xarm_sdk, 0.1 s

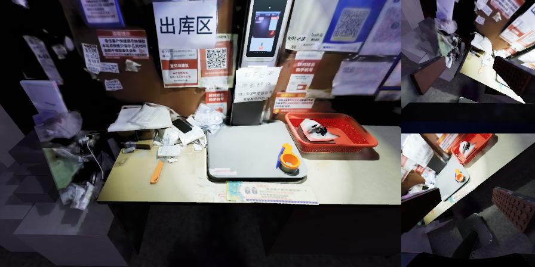R 249 -508 540, 57 -1 -82, -52 -78 -36, 75. L 322 525 529, 77 -2 -64, 30 -87 39, 75. Base. Head 0 39. Camera 18 1 775, 78 -1 -63, -1 -100 0
right.set_servo_cartesian([248.5, -507.8, 539.6, -156.6, -26.7, -44.8])
right.set_gripper_position(846)
left.set_servo_cartesian([322.2, 524.7, 528.9, 148.8, -41.7, 40.7])
left.set_gripper_position(850)
base.move(0.0, 0.0, 0.0)
head.move(0.0, 39.2)

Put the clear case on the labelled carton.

right.set_servo_cartesian([248.6, -507.8, 539.7, -156.6, -26.8, -44.9])
left.set_servo_cartesian([322.1, 524.7, 528.9, 148.8, -41.7, 40.6])
base.move(9.7, -1.1, 0.0)
